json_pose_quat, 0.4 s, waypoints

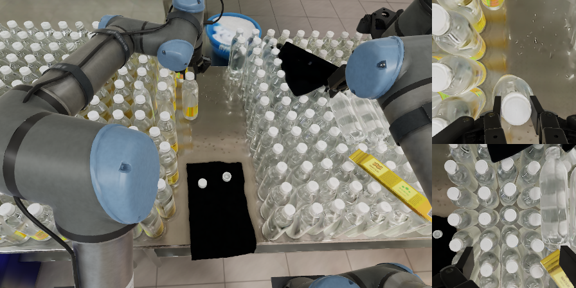R 438 -380 406, 23 0 -97, 2 -100 0, 88. L 689 15 228, 23 1 -97, 2 -100 0, 32. Camera -3 -1 864, 54 -8 -84, -5 -100 7
{"right": {"position": [0.438, -0.380, 0.406], "rotation": [0.001, 0.993, 0.009, 0.116], "gripper": 0.088}, "left": {"position": [0.689, 0.015, 0.228], "rotation": [0.004, -0.993, -0.011, -0.113], "gripper": 0.032}}

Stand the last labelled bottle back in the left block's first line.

{"right": {"gripper": 0.087}, "left": {"position": [0.605, 0.050, 0.230], "rotation": [0.003, -0.993, -0.011, -0.116], "gripper": 0.000}}
